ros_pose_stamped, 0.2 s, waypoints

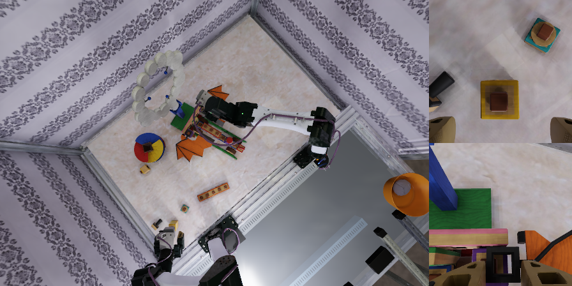R 481 -28 138, 68 18 -71, 30 -95 5, 23. L 151 447 88, 39 -27 -88, -63 -77 -4, 65. Camera 259 98 950, 9 -6 -99, -65 -76 -1
right_pose: {position: {x: 0.4810, y: -0.0280, z: 0.1380}, orientation: {x: -0.912, y: -0.152, z: -0.379, w: 0.036}}
right_gripper: {position: 0.0230}
left_pose: {position: {x: 0.1507, y: 0.4468, z: 0.0883}, orientation: {x: 0.912, y: -0.331, z: 0.235, w: 0.065}}
left_gripper: {position: 0.0649}

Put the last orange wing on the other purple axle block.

right_pose: {position: {x: 0.4714, y: -0.0279, z: 0.1420}, orientation: {x: -0.911, y: -0.160, z: -0.378, w: 0.042}}
right_gripper: {position: 0.0000}
left_pose: {position: {x: 0.1501, y: 0.4511, z: 0.0667}, orientation: {x: 0.910, y: -0.321, z: 0.253, w: 0.065}}
left_gripper: {position: 0.0658}
